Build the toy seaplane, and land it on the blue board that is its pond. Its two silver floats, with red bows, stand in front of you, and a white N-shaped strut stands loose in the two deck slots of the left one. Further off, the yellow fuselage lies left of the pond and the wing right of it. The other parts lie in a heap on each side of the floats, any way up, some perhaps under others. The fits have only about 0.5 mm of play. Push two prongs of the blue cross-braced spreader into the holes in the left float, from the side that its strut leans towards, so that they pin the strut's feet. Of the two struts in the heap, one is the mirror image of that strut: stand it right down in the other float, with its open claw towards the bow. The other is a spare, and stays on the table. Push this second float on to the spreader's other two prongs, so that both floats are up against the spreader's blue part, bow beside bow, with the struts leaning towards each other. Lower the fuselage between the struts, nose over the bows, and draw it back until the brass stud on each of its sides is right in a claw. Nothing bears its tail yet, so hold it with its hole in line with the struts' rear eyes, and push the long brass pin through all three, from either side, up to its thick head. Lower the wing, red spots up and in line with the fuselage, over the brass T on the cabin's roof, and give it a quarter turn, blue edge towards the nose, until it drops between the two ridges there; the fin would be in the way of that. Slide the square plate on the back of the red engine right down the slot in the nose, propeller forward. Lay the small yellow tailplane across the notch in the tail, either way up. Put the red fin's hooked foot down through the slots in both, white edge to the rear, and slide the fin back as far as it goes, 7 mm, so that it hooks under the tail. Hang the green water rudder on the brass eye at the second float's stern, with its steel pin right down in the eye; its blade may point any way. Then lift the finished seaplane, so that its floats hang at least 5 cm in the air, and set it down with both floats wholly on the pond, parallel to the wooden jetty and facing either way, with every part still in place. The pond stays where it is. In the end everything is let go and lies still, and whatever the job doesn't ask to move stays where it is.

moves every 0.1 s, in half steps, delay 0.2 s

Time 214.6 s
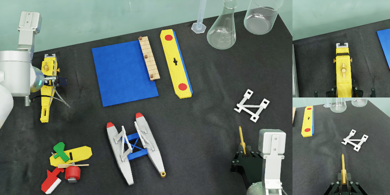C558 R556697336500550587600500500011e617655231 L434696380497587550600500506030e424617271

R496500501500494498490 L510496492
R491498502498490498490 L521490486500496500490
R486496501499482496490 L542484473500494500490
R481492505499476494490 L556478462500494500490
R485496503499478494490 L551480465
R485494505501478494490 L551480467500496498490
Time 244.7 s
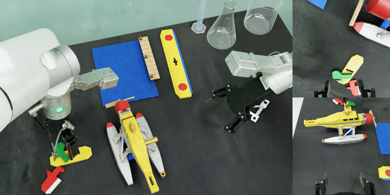C558 R535678347430569482475499597069e621622291 L449695336489599488571499429063e435586281

hold
hold
hold
hold
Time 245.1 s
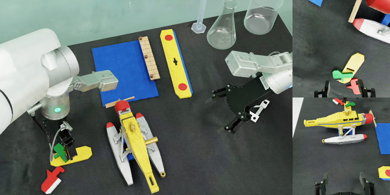C558 R535678347430569482475499597069e621622291 L448696335489598486568497427063e434588281

L498506500
L498512500
L498510500
L498510500
L498512500e491520496
L498516498e491524496
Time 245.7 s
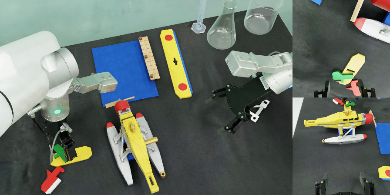C558 R535678347430569482475499597069e621622291 L447697335489598485569497427063e434590281

L503516496
L500514498
L500514500
L500512500
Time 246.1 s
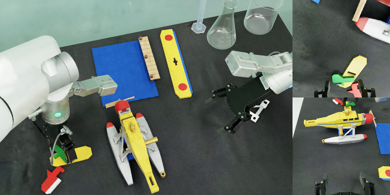C558 R535678347430569482475499597069e621622291 L447700335489598485569497427063e433593281

L500510500
L500510500
L502508500
L502504502
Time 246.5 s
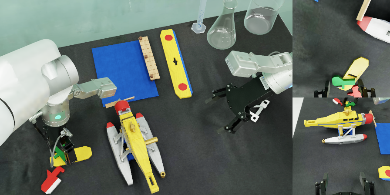C558 R535678347430569482475499597069e621622291 L447702334489598485569497428063e433594281

L502500502502500502460
L502500502502500502460
L504500499500502500460
L502500500500500500460
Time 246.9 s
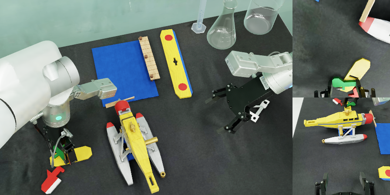C558 R535678347430569482475499597069e621622291 L447703335488598486569498428051e433595281

L500500500500500500460
L500500500500500500460
L500494500
L500488500
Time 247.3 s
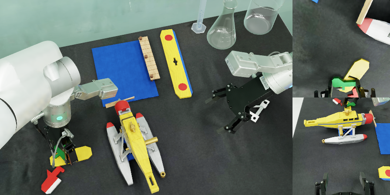C558 R535678347430569482475499597069e621622291 L447703335488598486569498427050e433595281

L500488500
L498486500
L498484500
L498486502
L498486502
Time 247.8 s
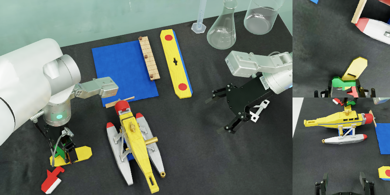C558 R535678347430569482475499597069e621622291 L447701335488598486569498427050e433593281

L498486500
L498488500
L498494500
hold
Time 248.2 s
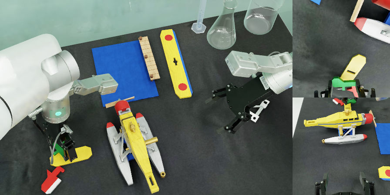C558 R535678347430569482475499597069e621622291 L447698335488598486569498427050e433591280

hold
hold
R492494500500504502460 L502494500503496496490
R482486501499508504460 L506490501505492493490
R462472499498518510461 L515482507511484486490
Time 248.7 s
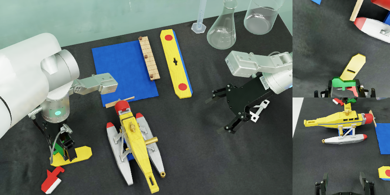C558 R535678347430569483475499597064e621622291 L447698335488598486569498428050e432591280

R445460498497526514481 L523476508514478480490
R442458493499526516492 L523474508514476478490
R442456493499524518500 L526474505514478478490e455496467
R463472493498516512500 L518482503509486485490e475486481
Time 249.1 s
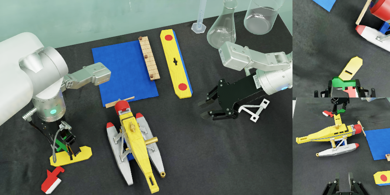C558 R527672348423564493491499600020e623622289 L450694336500600493577496437050e424591276

R461472493498516512500 L511480506510486488490
R450462497497524516500 L517478507512478482490
R459470492498516512500 L514484503509484485490
R459472492498514512500 L516484503509486485490e481486482
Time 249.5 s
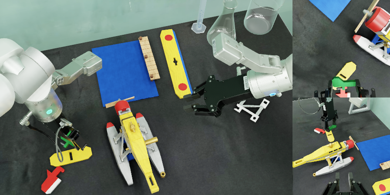C558 R517664348417555506507500600020e625623286 L454690337512599502584491447050e417591270

R447462498497522518500 L523478506510480479490e478480478
R455468490497514514500 L505480507508484487490
R455472490497514514500e494512499 L509482506509484485490
R445462498498520520500 L521476508510480479490
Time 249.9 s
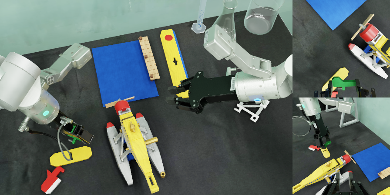C558 R508658348413547517521503598020e625626284 L458686338524597511589483457050e412590265

R454472487497512516500 L513484505507486485490
R454474487497512516500 L516482503507484485490e482496478
R444464496496520520500 L523474506510478478490e477500469
R447470488497514518500 L519472508513476476490
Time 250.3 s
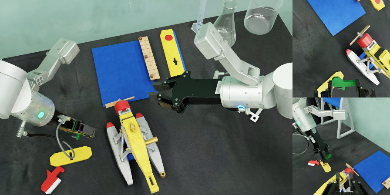C558 R500652348412538527532507594020e623630284 L462682339533592519591474467050e407591260

R464480487498506512500 L521472508511474474490
R485490495 L526474505509476473490
R493494497 L524472504509476473490
L524472504509476471490
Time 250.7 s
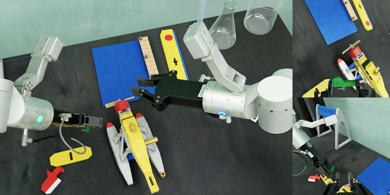C558 R493647347411531535540512591020e619634285 L466677341543584532590462479050e403592254

L523474506509478471490
L524474504509478471490
L524472504508478471490
L524472504508478471490
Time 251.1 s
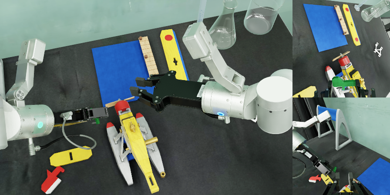C558 R492647347411530535540512591020e619635285 L471670343554570548582443492050e399596247

L526472505508478471490e491538472
L526474503508480469490e493542472
L524476502508480467490
L524476504508480469490
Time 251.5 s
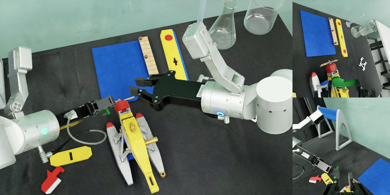C558 R492647347411530534539512591020e619635285 L476663345558554561568427500050e397601241

L526474505506482469490
L526474503508484469490
L520478504507486473490e505546485
L516488501504490480490e507546485
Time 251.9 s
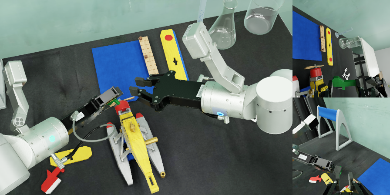C558 R492647347411530534539512591020e619635285 L481657346559536572549413503050e397607238

L512490502503490482490
L512488502503492484490
L514488501503494486490
L512488502503494486490e508534491
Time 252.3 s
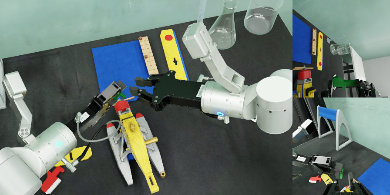C558 R492647347411530534539512591020e619635285 L483654347558526577537407503050e398613236

L510492500502496490490e508536487
L508496500502494490490
L508492501502494488490
L508494501501496492490
